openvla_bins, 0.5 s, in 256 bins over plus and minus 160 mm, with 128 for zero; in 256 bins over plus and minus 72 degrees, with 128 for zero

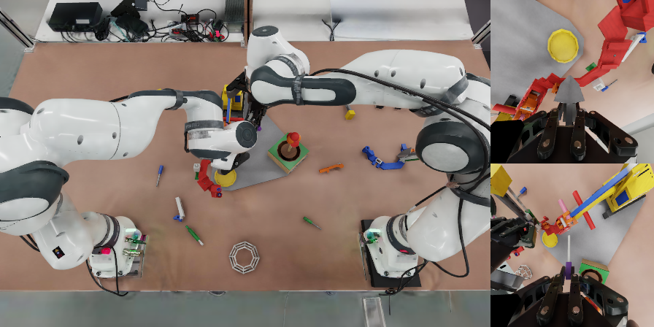R 42 -138 935, -3 58 81, 53 -68 50, 12. L -140 -62 976, -40 5 92, -76 54 -36, 26. Camera 1058, 0 -34 -94

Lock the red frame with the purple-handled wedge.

128 128 128 128 128 128 1 128 134 138 143 129 127 1
